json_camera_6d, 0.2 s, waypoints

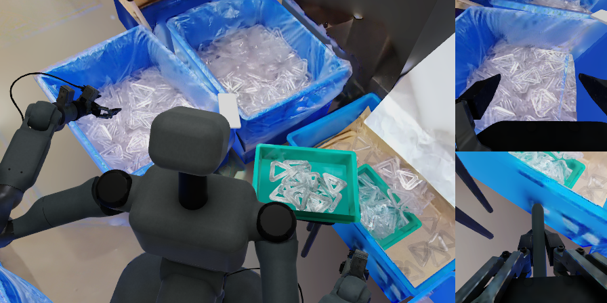R 445 390 1467, 32 -4 95, 92 27 -30, 16. L -426 -180 1535, 47 -25 85, 81 51 -30, 101. Camera 1720, 0 -54 -84
{"right": {"position": [0.445, 0.390, 1.467], "rotation": [0.242, -0.962, -0.122, 0.917, 0.268, -0.296], "gripper": 0.016}, "left": {"position": [-0.426, -0.180, 1.535], "rotation": [0.355, -0.826, -0.439, 0.808, 0.507, -0.300], "gripper": 0.101}}

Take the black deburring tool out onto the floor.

{"right": {"position": [0.440, 0.409, 1.497], "rotation": [0.294, -0.945, -0.141, 0.893, 0.324, -0.311], "gripper": 0.000}, "left": {"position": [-0.426, -0.180, 1.535], "rotation": [0.355, -0.826, -0.439, 0.808, 0.507, -0.300], "gripper": 0.101}}
